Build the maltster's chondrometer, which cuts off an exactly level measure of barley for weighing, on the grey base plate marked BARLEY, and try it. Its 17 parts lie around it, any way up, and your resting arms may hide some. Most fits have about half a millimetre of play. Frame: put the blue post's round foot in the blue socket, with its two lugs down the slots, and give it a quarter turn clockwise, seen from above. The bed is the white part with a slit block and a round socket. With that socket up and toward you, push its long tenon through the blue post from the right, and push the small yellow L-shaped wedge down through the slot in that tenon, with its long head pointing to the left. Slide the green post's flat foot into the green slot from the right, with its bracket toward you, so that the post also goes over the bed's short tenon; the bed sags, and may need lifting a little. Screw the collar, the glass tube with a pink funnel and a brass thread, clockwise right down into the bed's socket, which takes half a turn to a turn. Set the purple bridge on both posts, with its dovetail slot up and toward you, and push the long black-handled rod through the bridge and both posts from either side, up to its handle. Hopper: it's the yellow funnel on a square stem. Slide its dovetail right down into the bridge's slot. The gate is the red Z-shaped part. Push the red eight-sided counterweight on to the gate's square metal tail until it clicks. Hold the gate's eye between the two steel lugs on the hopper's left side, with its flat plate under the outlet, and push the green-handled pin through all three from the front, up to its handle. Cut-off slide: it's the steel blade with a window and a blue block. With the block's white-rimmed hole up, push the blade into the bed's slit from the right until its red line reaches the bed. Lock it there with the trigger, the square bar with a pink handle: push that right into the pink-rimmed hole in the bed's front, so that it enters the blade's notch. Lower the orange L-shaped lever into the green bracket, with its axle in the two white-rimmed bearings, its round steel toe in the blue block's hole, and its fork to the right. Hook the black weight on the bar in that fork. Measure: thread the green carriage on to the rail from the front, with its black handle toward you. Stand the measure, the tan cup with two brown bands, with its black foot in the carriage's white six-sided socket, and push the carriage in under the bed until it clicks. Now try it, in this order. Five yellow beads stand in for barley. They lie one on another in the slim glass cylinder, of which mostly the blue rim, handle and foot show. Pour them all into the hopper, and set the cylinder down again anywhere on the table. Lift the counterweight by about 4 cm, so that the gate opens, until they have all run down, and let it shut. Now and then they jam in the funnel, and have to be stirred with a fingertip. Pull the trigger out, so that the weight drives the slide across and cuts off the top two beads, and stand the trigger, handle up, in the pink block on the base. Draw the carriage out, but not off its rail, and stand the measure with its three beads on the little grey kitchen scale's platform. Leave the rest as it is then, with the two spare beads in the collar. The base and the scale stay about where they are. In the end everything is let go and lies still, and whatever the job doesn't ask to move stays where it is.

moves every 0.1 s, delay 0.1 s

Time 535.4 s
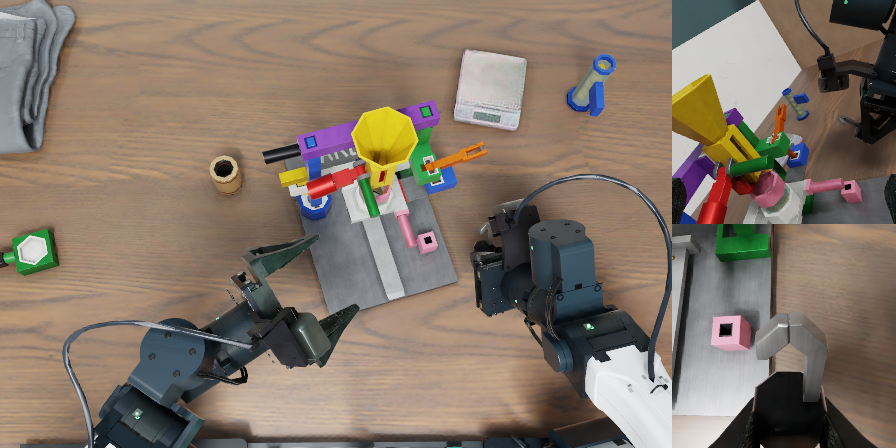C572 R552711313471568567595513528027 L502673292582504557546555430090

R516485535521503501490
R516488534519502500490
R510494521511501499490
R508493522512500498490
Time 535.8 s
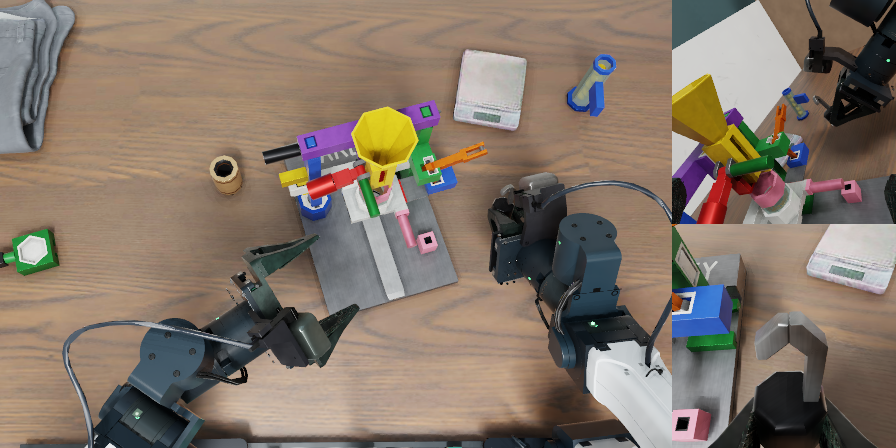C572 R557708323474553581596508526027 L502673292582504557546555430090

R509487529516500498490
R508489524512500498490
R506492522511499498490
R503485526514498498490
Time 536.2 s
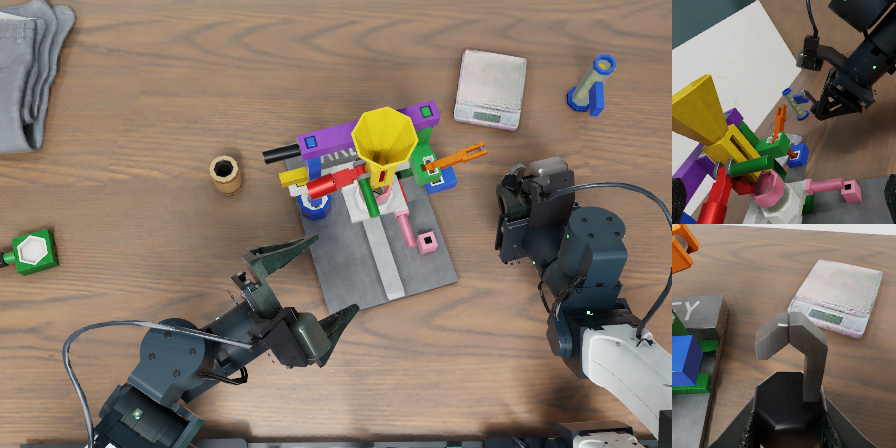C572 R559704331475540588597503526027 L502673292582504557546555430090

R503486524512499498490
R498488520510498497490
R495482522512498498490
R494481521511498498490
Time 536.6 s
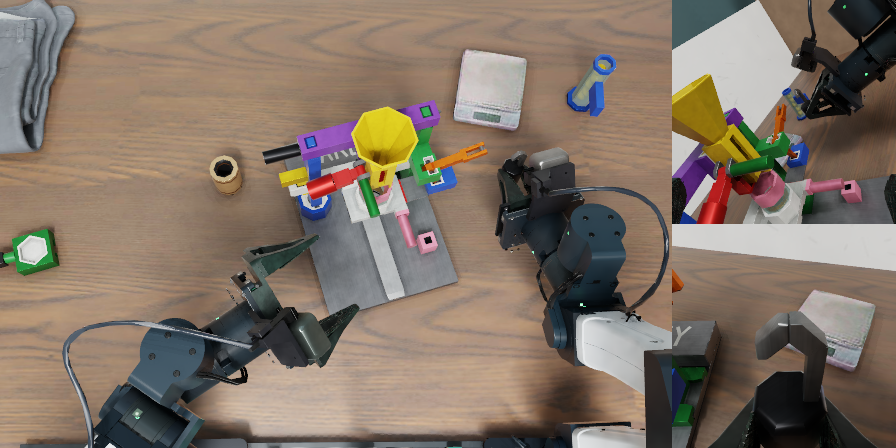C572 R559703336475530592596499527027 L502673292582504557546555430090

R492484517508499499490
R489483514507499499490
R488483513507499499490
R493483513506501499490
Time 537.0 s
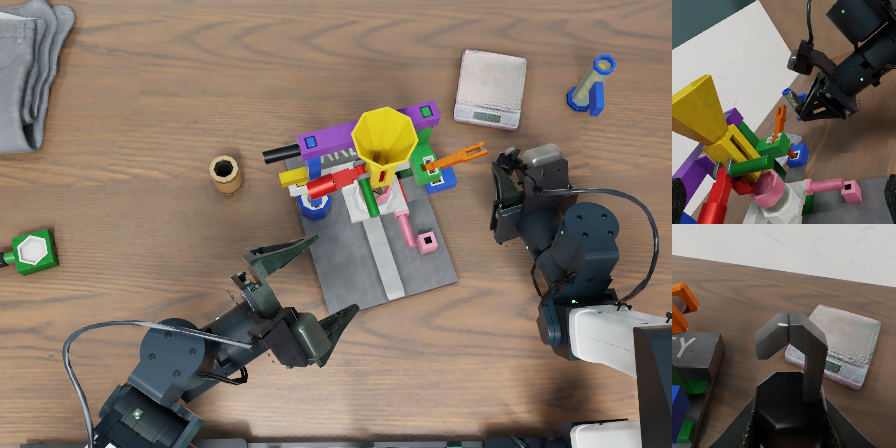C572 R556703337472528592595497530027 L502673292582504557546555430090

R495484512506502500490
R494484511505502500490
R492484510505502500490
R494485510505502500490
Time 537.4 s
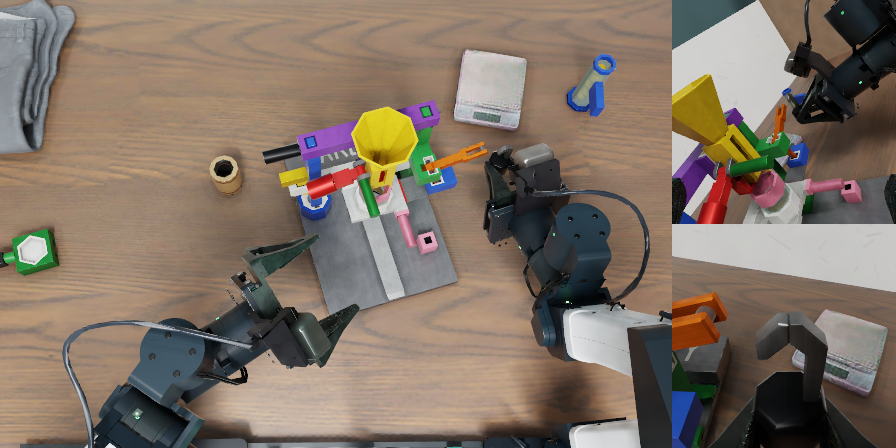C572 R554703337472527592595496530027 L502673292582504557546555430090

R498485510505502500490
R500485511505502501490
R500485511505502501490
R500485511504502501490
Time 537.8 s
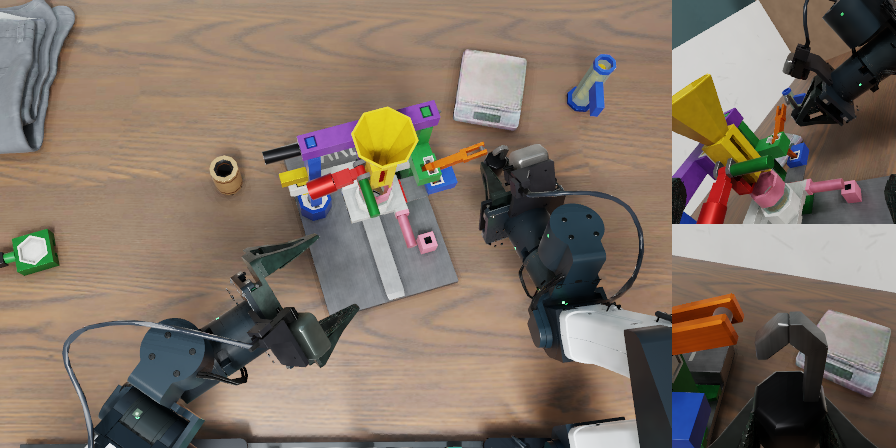C572 R553702337472527592595496530027 L502673292582504557546555430090

R500486510504502501490
R499487509504501501490
R499492506
R499495503
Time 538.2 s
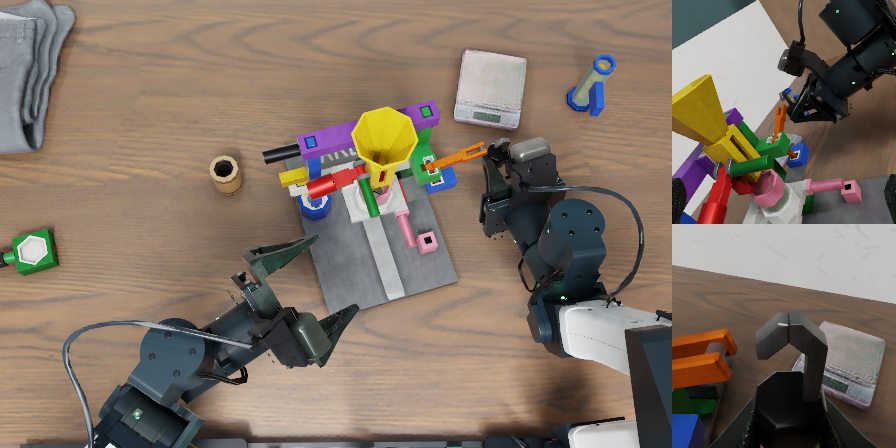C572 R553699339473524593596495529027 L502673292582504557546555430090

R500498501
hold
hold
R496500500
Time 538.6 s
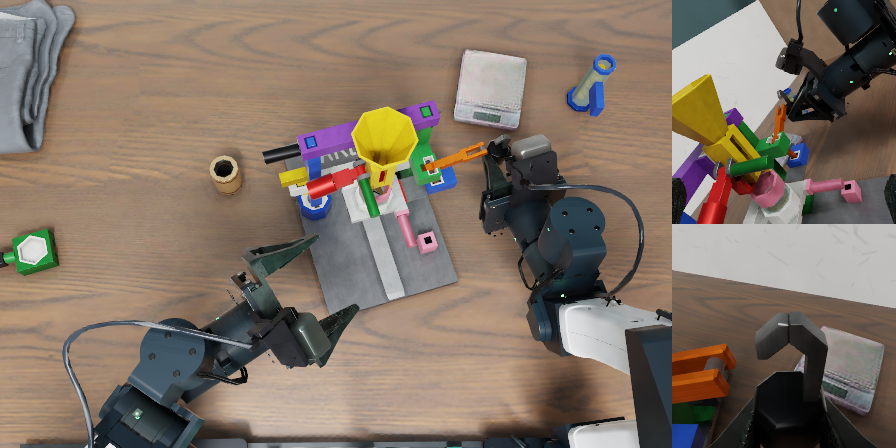C572 R553699339473523594596495528027 L502673292582504557546555430090

R492500499
R493501499
R495501499
R497501499
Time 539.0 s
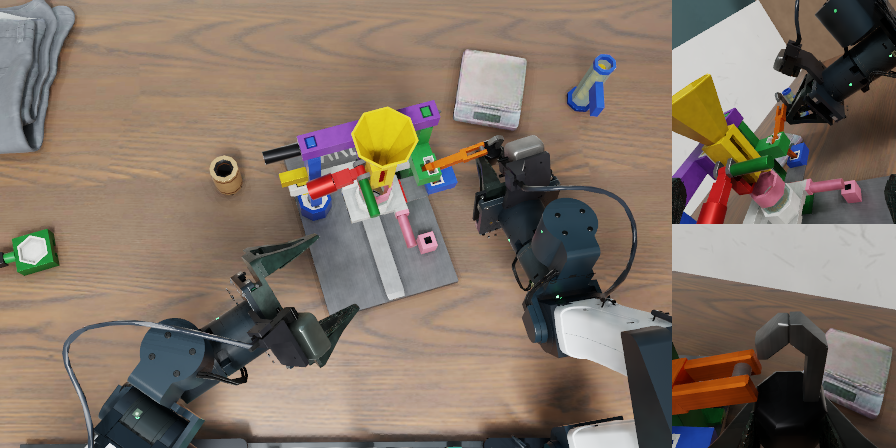C572 R551699339473523593596495529027 L502673292582504557546555430090

R495502498
R495502498
R495502498
R495503498
